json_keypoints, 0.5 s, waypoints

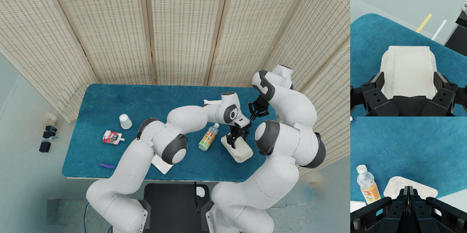R 512 -436 198, -37 24 -90, -54 -84 0, 1. L 372 -360 126, -52 -33 -78, -53 85 0, 80. Camera -86 15 1228, 50 1 -87, 3 -100 1
{"right": {"points": [555.8, -464.4, 305.5, 517.5, -426.8, 197.6, 506.1, -444.6, 197.5]}, "left": {"points": [435.3, -320.2, 220.0, 345.7, -317.8, 125.8, 399.2, -402.4, 126.0]}}

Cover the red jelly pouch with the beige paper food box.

{"right": {"points": [555.8, -464.4, 305.5, 517.2, -427.3, 197.7, 506.4, -444.2, 197.6]}, "left": {"points": [436.7, -201.9, 335.3, 347.8, -213.2, 241.1, 413.8, -288.4, 241.0]}}
